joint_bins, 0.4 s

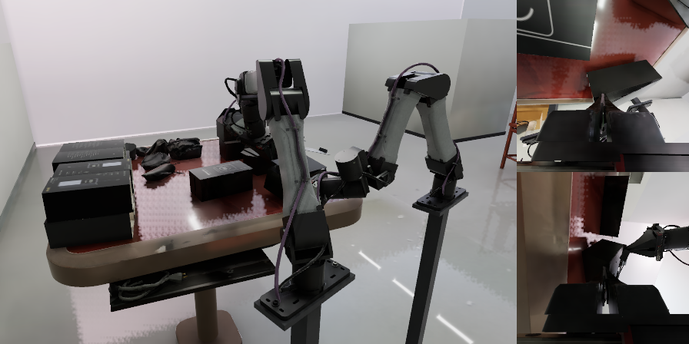R joints 74 118 47 49 52 -72, 260 48 63, 91 34 -24, 23 8 97, 0. L joints -27 123 111 -63 13 -34, 376 57 110, 13 -31 -94, 7 -94 32, 0. Camera -371 769 469, 70 -62 -36, -67 -74 -1

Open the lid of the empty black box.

128 129 128 127 126 127 0 128 128 128 128 128 128 0
